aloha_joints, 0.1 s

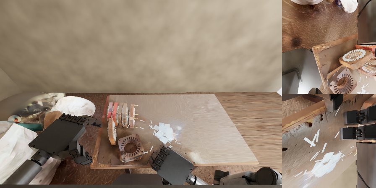R joints 130 -80 -63 41 -87 -94 -35, 258 -105 22, 55 7 -83, -80 -23 -55, 26, tips -109 -54 140, -109 -78 137, -86 -95 141, -52 -80 42, -34 -101 42. L joints -110 -54 9 127 -112 81 -91, 251 230 228, -8 -12 -99, 91 41 -12, 131, tips -106 20 158, -179 163 137, -155 185 137, -47 84 40, -29 104 40. Torso joints 11. Base. Camera 33 -1 758, 72 0 -70, 0 -100 1
[-1.913, -0.948, 0.153, 2.219, -1.963, 1.420, -1.581, 0.78, -0.106, 0.020, 0.158, -0.179, 0.163, 0.137, -0.155, 0.185, 0.137, -0.047, 0.084, 0.040, -0.029, 0.104, 0.040, 2.271, -1.404, -1.091, 0.709, -1.521, -1.645, -0.619, 0.16, -0.109, -0.054, 0.140, -0.109, -0.078, 0.137, -0.086, -0.095, 0.141, -0.052, -0.080, 0.042, -0.034, -0.101, 0.042, 0.011, 0.000, 0.000, 0.000]

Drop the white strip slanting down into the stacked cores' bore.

[-1.913, -0.948, 0.153, 2.219, -1.963, 1.420, -1.581, 0.77, -0.106, 0.020, 0.158, -0.179, 0.163, 0.137, -0.155, 0.185, 0.137, -0.047, 0.084, 0.039, -0.029, 0.104, 0.040, 2.273, -1.403, -1.091, 0.708, -1.522, -1.644, -0.615, 0.14, -0.109, -0.054, 0.140, -0.109, -0.078, 0.137, -0.086, -0.095, 0.141, -0.052, -0.080, 0.041, -0.034, -0.101, 0.043, 0.011, 0.000, 0.000, 0.000]
